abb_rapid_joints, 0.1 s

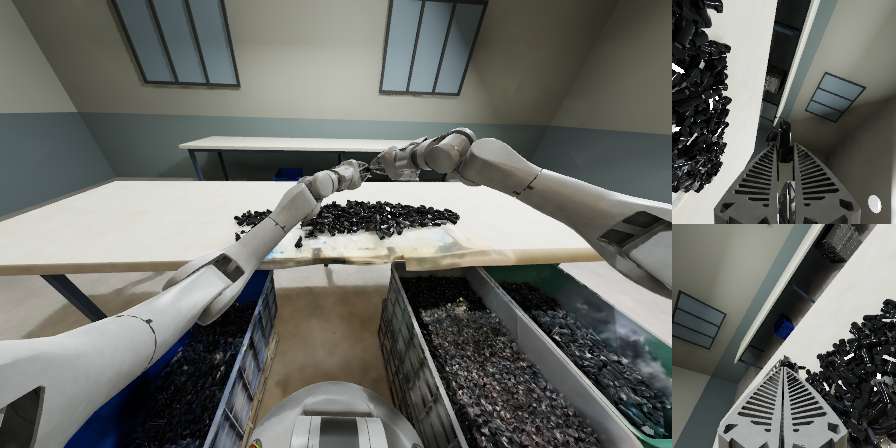R joints 25 -58 -65 -105 145 3 -40, 783 -114 273, 86 36 -35, -8 -58 -81, 0. L joints 2 15 40 -85 -149 -18 24, 819 -92 249, 84 -54 -7, 26 29 92, 23. Base. Camera 38 23 463, 85 0 -52, 2 -100 3
T_ROB_R: MoveAbsJ [25.4,-57.6,-65.5,-105.0,145.5,2.9,-40.5], vmax, fine, tool0;
T_ROB_R: g_MoveTo 0.0;
T_ROB_L: MoveAbsJ [1.6,14.5,40.1,-85.5,-149.2,-18.0,24.0], vmax, fine, tool0;
T_ROB_L: g_MoveTo 22.6;
Set_base [0.0,0.0,0.0];

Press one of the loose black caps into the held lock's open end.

T_ROB_R: MoveAbsJ [25.5,-59.1,-65.0,-106.7,145.9,3.2,-41.0], vmax, fine, tool0;
T_ROB_L: g_MoveTo 0.0;
